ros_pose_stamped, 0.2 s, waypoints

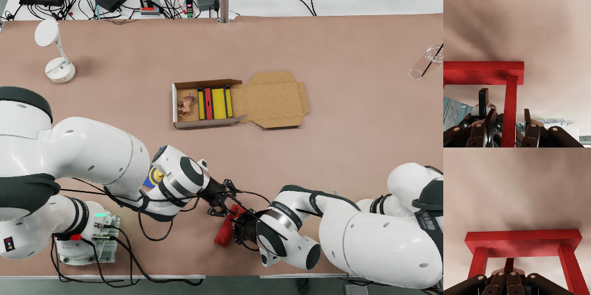R -14 -16 47, 31 55 -78, -87 50 1, 0. L 29 -24 83, -36 -66 -66, 88 -48 0, 40. Camera -91 14 1037, 34 1 -94, 0 -100 -1
right_pose: {position: {x: -0.0137, y: -0.0157, z: 0.0470}, orientation: {x: -0.472, y: 0.816, z: 0.170, w: 0.287}}
right_gripper: {position: 0.0000}
left_pose: {position: {x: 0.0289, y: -0.0240, z: 0.0827}, orientation: {x: 0.782, y: 0.466, z: -0.356, w: 0.210}}
left_gripper: {position: 0.0404}

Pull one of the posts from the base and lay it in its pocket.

right_pose: {position: {x: -0.0098, y: -0.0124, z: 0.0300}, orientation: {x: -0.477, y: 0.814, z: 0.167, w: 0.286}}
left_pose: {position: {x: 0.0290, y: -0.0240, z: 0.0826}, orientation: {x: 0.782, y: 0.466, z: -0.356, w: 0.210}}
left_gripper: {position: 0.0400}
